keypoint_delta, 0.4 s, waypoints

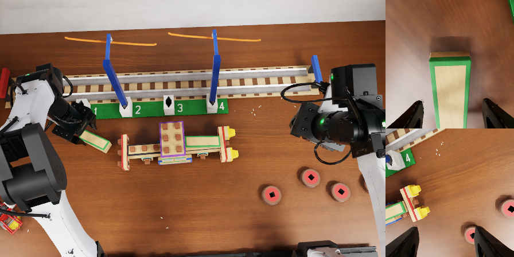R 238 642 262, -12 92 38, 92 25 -30, 48. L -305 860 327, 22 97 -10, 46 -1 89, 51. Camera 899, 0 93 37, 100 0 0

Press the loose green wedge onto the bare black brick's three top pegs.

R500500500496498501504501499 L507517496500501491504498499
